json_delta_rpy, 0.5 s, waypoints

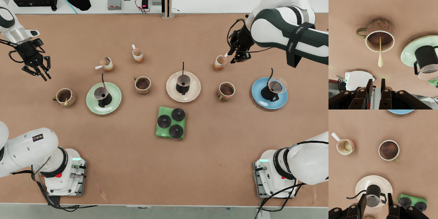R 422 -271 315, -4 17 -98, -98 -19 0, 40. L 383 601 202, -59 -36 -72, 51 -86 1, 19. Camera -92 12 1041, 35 1 -94, 1 -100 -1

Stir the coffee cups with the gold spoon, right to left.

{"left": {"position": {"x": 0.8, "y": -1.3, "z": -0.5}, "rotation": {"roll": 0.3, "pitch": 0.2, "yaw": 0.0}}}
